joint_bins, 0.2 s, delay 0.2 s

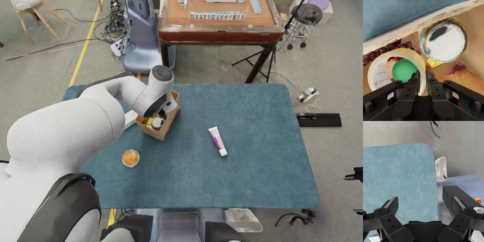R joints -14 -26 -28 -142 -14 115 13, 285 -536 300, -4 2 -100, -100 2 4, 85. L joints -6 23 -6 -114 23 137 57, 610 167 127, 8 22 -97, -77 63 8, 9. Camera 246 3 852, 40 4 -92, 9 -100 0

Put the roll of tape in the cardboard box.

128 128 128 128 128 128 128 255 128 128 128 128 128 128 128 0
